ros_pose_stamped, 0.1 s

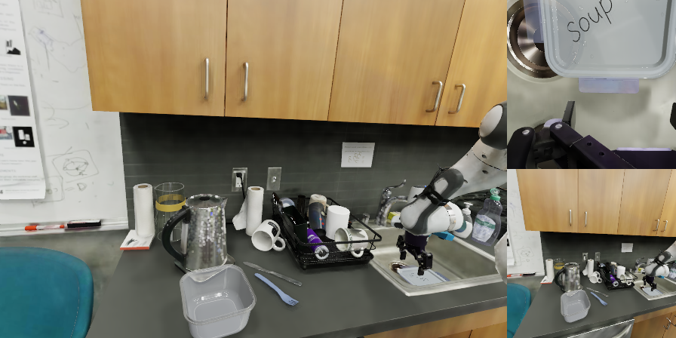R 398 -489 81, -3 -9 -100, -91 41 -1, 87. Camera 55 516 670, 80 -54 -26, -55 -84 6
pose: {position: {x: 0.3981, y: -0.4889, z: 0.0814}, orientation: {x: 0.545, y: -0.837, z: 0.030, w: 0.038}}
gripper: {position: 0.0866}

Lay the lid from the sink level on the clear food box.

pose: {position: {x: 0.4085, y: -0.4938, z: 0.0625}, orientation: {x: 0.550, y: -0.834, z: 0.017, w: 0.031}}
